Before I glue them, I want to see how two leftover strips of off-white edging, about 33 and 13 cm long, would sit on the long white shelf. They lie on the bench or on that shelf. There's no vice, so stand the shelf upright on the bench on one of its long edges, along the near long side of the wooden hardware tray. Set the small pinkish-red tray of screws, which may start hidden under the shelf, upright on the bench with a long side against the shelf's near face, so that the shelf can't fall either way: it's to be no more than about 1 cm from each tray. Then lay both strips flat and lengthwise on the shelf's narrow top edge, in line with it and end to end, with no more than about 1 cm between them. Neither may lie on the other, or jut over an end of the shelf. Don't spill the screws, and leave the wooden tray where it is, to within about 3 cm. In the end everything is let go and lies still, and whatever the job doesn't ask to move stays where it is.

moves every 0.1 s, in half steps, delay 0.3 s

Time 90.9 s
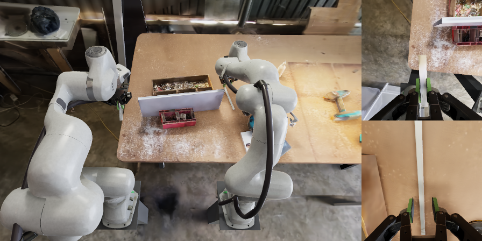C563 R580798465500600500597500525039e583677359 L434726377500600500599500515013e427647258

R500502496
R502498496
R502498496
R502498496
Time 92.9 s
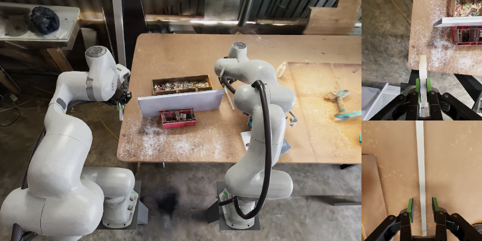C563 R580800464500600500597500525039e581678359 L434726377500600500599500515013e427647258

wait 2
R498512500
R498524502
R500524502
R500530506
R500532510
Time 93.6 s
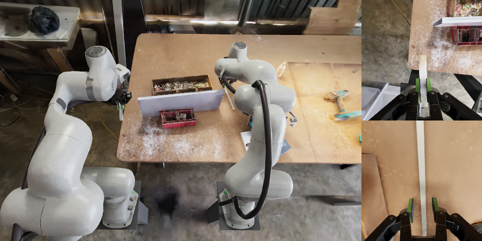C563 R580800463500600500597500525039e581677359 L434726377500600500599500515013e427647258

R500536512
R500534514
R500534514
R500534514
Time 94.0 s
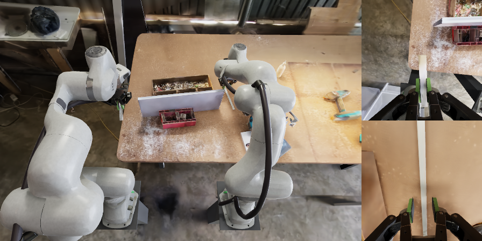C563 R580802463500600499597501525039e581678359 L434726377500600500599500515013e427647258

R500528516
R500528516
R500528516
R500524516
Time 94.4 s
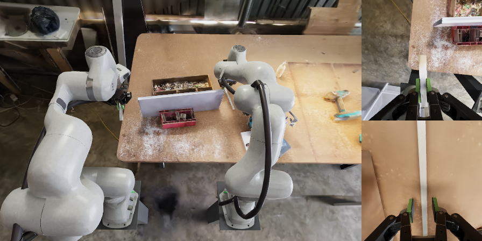C563 R579805462499600499597501525039e582679360 L434726377500600500599500515013e427647258

R500522516
R500518516
R501516518
R501516518
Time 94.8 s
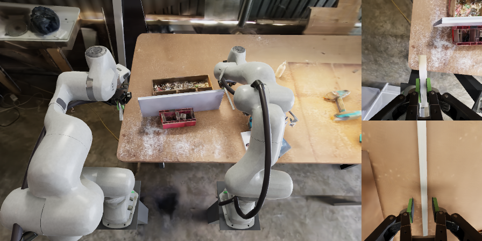C563 R579806462499600499597501525039e582680361 L434726377500600500599500515013e427647258

R500516516
R502512516
R502506512
R502502510
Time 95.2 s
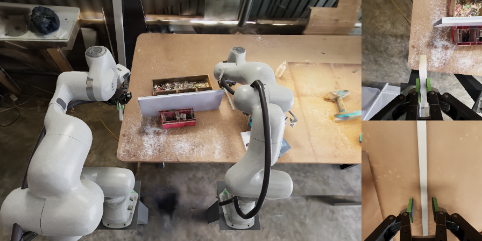C563 R579807463499600500597501525039e582680361 L434726377500600500599500515013e427647258

R502498504
hold
R500496496
R500498494
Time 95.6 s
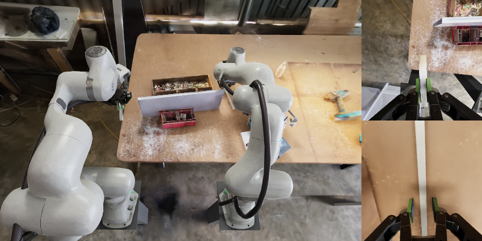C563 R579809465499600500597501525039e582682362 L434726377500600500599500515013e427647258

R502498494
R502498494
R500498494
R500496494
R500496496
R500496496
R500496498
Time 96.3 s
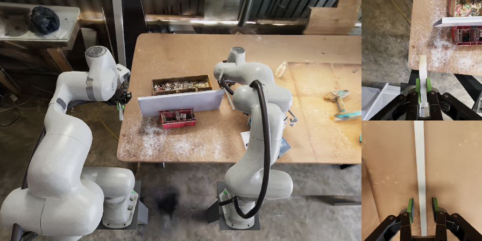C563 R580809465499600500597501525039e582683362 L434726377500600500599500515013e427647258

R500496498
R500496498
R500496498
R500496498
R500496498
hold
R500500498500500500481
R500500498500500500481
R500502496500500500462
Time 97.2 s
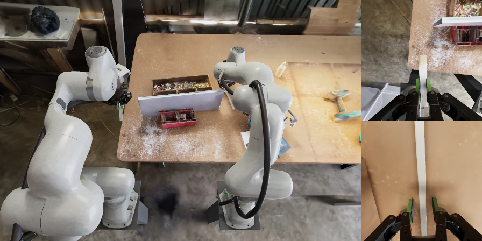C563 R580808465500600500597500525039e581683362 L434726377500600500599500515013e427647258

R500502496500500500476
R500502496500500500481
R500500496500500500488
R500500498500500500488
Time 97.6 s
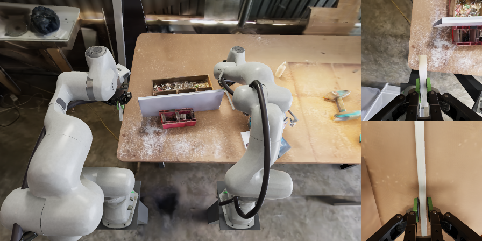C563 R580808465500600500597500525016e581682362 L434726377500600500599500515013e427647258

R500500498500500500488
hold
R500492498
R500482498
R498456500500498500490
R494432502500496500490
R480398509500484500490
R468376513500474500490
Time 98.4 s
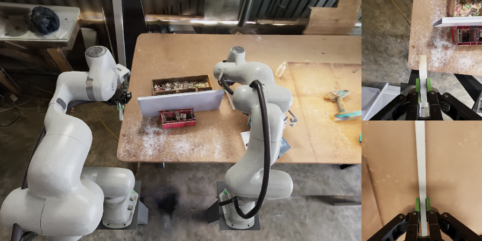C563 R580807464500600500597500525013e581681361 L434726377500600500599500515013e427647258

R449364518500458500490
R433360520500446500490
R425370518500438500490
R424382512502434498490
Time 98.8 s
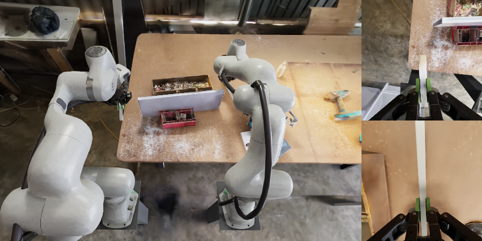C563 R577794465500600500594500533013e580676358 L434726377500600500599500515013e427647258

R428394498502432496490
R433400484502432496490
R433404464502430494490
R434406448504430494490
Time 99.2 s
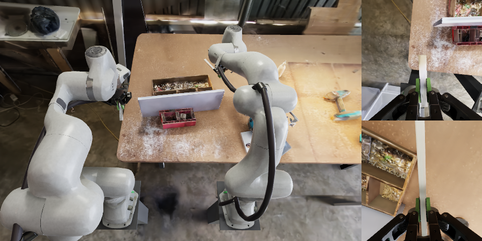C563 R562771464498600499577502564013e577667352 L434726377500600500599500515013e427647258

R434412426504432494490
R435418408504434494490
R437428394504436494490
R436436386504438494490
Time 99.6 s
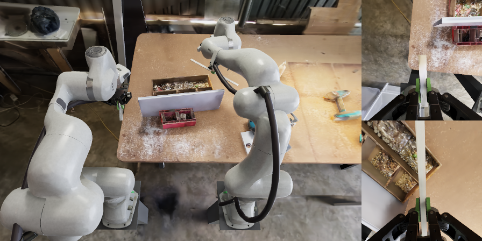C563 R549757458497600499549502587013e575660344 L434726377500600500599500515013e427647258

R436450382504442494490
R436460382504446494490
R439476390504454496490
R441488400506460500490
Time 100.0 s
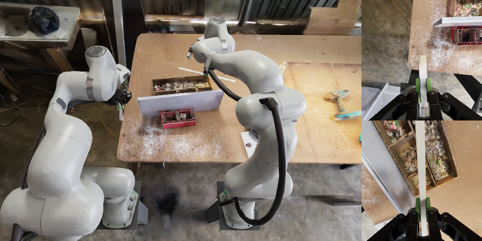C563 R538748443498600498522502598013e573652333 L434726377500600500599500515013e427647258

R450504422506468502490
R458516437506474502490
R471526461506482502490
R479530479506488502490
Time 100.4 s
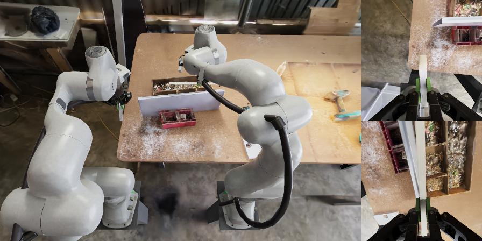C563 R526746423501600498495502600013e571646320 L434726377500600500599500515013e427647258

R486524496506492502490
R490514508506496504490
R492502516506496504490
R491492518506498502490
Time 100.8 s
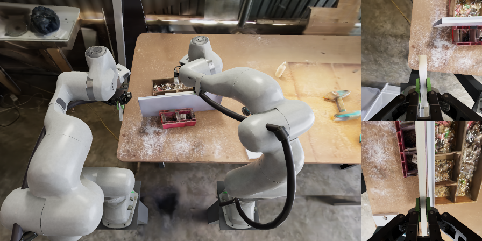C563 R523751415501600498488502599013e570644315 L434726377500600500599500515013e427647258

R491488520504498502490
R491488520
R491488520
R491488520
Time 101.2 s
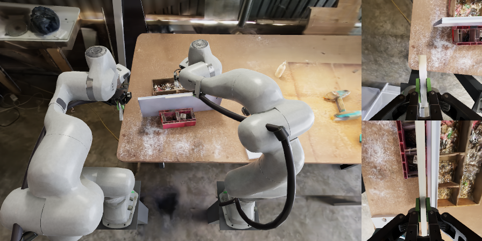C563 R523753415501600498487502599013e570644315 L434726377500600500599500515013e427647258

R491488520
R495490518
R496492514
R500498510
R502502506
R502506502
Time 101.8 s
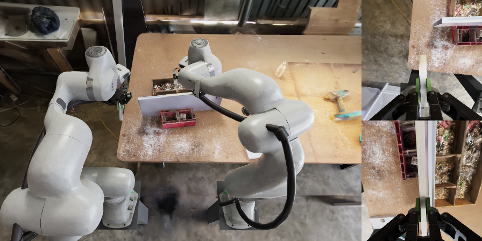C563 R522751417500600500487500599013e570644315 L434726377500600500599500515013e427647258

R500506502
R500506502
R500506502
R500504502
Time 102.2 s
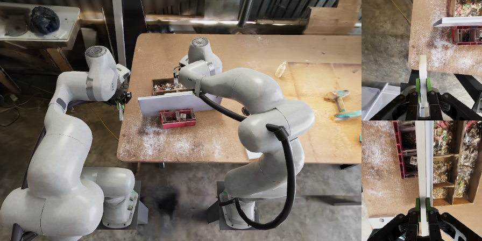C563 R522751417500600500487500599013e570644315 L434726377500600500599500515013e427647258

hold
hold
hold
hold
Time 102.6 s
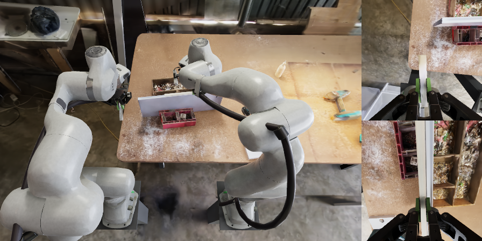C563 R522752417500600500487500599013e570644316 L434726377500600500599500515013e427647258

hold
hold
R500502502
R498506504
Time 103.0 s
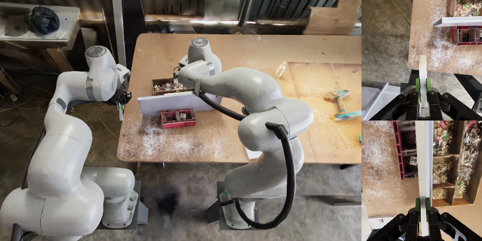C563 R522752417500600500486500599013e570644316 L434726377500600500599500515013e427647258

R496514510
R494518516
R495520518
R493520518
R493520518
R493518518
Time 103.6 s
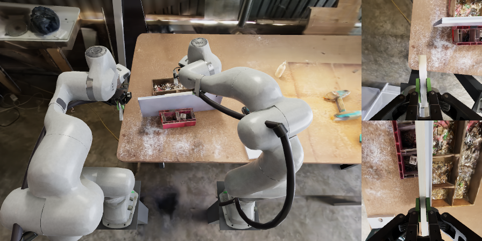C563 R522753418501600499485501599013e570645318 L434726377500600500599500515013e427647258

R494518514
R494516512
R496512508
R496508506504504500490
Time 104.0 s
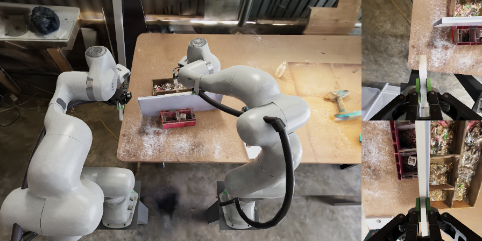C563 R522756420501600498485502599013e570646321 L434726377500600500599500515013e427647258

R496504506504504500490
R496502506504504502490
R496502506504504502490
R496502504504504502490
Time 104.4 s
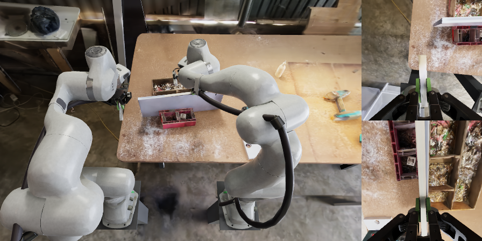C563 R522757421501600498484502599013e570647322 L434726377500600500599500515013e427647258

R498502502
hold
R500504498
R500504496
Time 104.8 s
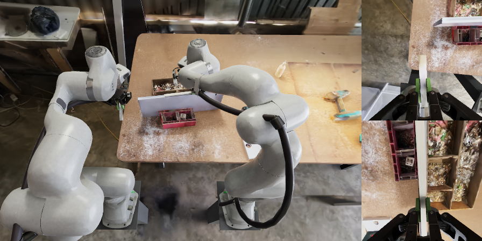C563 R521757422500600500485500599013e570647322 L434726377500600500599500515013e427647258

R502504496
R502502496
R502500496
hold
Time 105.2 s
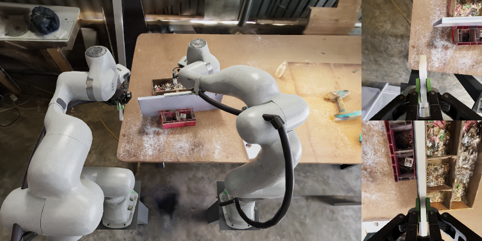C563 R521758422500600500486500599013e570647322 L434726377500600500599500515013e427647258

hold
hold
R502496498
R502496498
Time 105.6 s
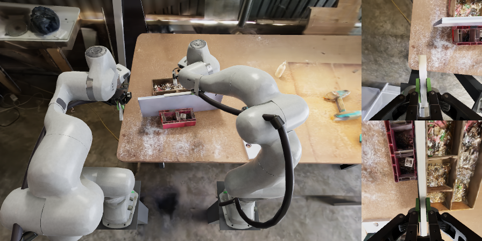C563 R521758421500600500486500599013e570647322 L434726377500600500599500515013e427647258

R502496498
R502496498
R500496498
R500496498
R500496498
R502496498
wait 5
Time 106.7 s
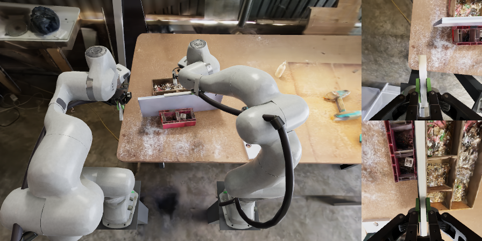C563 R521757421500600501486499599013e570646322 L434726377500600500599500515013e427647258

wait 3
R500500500500500500522
R500500500500500500522
R500498500500500500522 L504502504500506500490
R500498500500500500513 L508504506500510500490
